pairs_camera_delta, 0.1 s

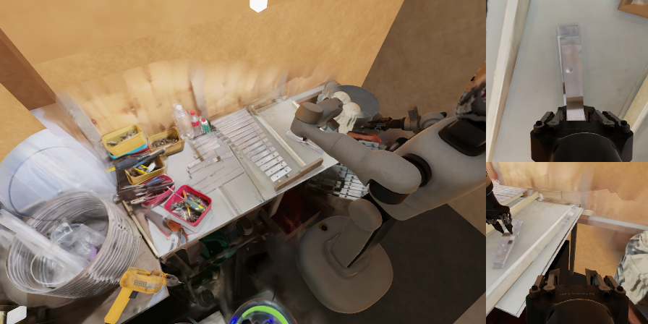R 720 -216 1289, -62 -11 78, 65 -62 43, 45. L 382 -145 1367, -19 41 89, -68 60 -42, 30. Camera 1079, -1 -58 -81

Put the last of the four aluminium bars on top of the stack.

R: position x=+0 y=+0 z=+0 grip=+1 | L: position x=+0 y=+3 z=+6 rotation rx=+0.1 ry=+0.0 rz=-0.1 grip=-30
